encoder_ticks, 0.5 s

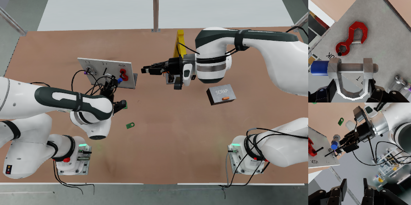R joints 31 -4 24 -130 121 144 88, 323 65 380, 6 97 -24, -73 20 65, 34. L joints -94 -18 32 -169 110 107 -12, 364 279 220, 96 3 -27, -20 75 -63, 60. Camera -53 19 935, 36 1 -93, -1 -100 -1
2397,2001,2319,574,3423,3688,3054,34,977,1848,2415,127,3301,3263,1913,60

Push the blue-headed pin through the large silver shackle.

2397,2005,2320,579,3422,3691,3054,34,981,2057,2409,105,3386,3139,1918,21
